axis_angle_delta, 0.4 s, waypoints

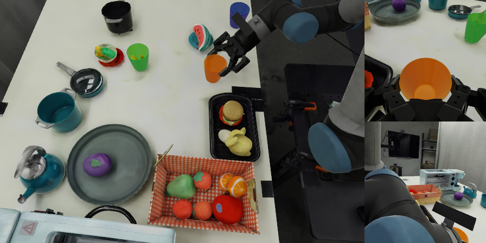R 415 -293 82, 69 40 -60, 50 -87 -1, 74. Camera 499 274 750, 2 -46 -89, -100 -7 1

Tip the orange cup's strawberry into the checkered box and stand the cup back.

position: 0.0 0.0 -0.6; rotation: -0.98 -0.15 -0.11 0.2; gripper: 3.4
